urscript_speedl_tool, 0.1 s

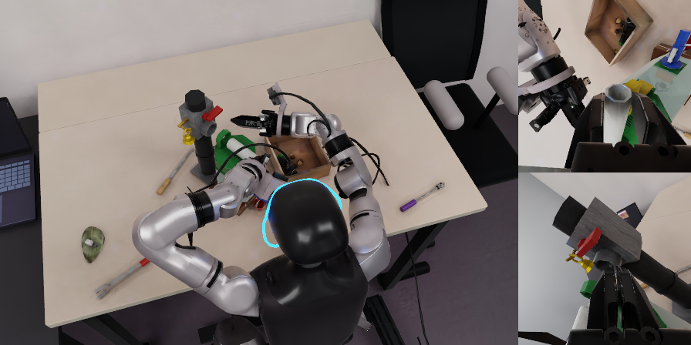R -57 832 662, -99 3 16, 12 78 61, 0. L 3 841 538, 24 70 68, -46 70 -55, 25. Camera 1067, 0 85 53, 100 0 0

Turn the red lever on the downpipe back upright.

speedl(in_tool([-0.008, 0.019, 0.009, -0.04, 0.03, 0.33]), a=5) # right
rq_move(255) # right
speedl(in_tool([0.000, 0.000, 0.000, 0.00, 0.00, 0.00]), a=5) # left
rq_move(255) # left
